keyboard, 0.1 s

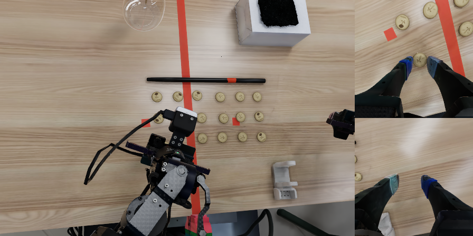R 521 609 158, 8 87 48, 98 0 -17, 33. L 130 668 91, 11 92 38, 96 0 -30, 23. Camera 701, 22 95 22, 97 -23 0

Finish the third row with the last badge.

R> x1 L> d9 f4 w3 e1 x11
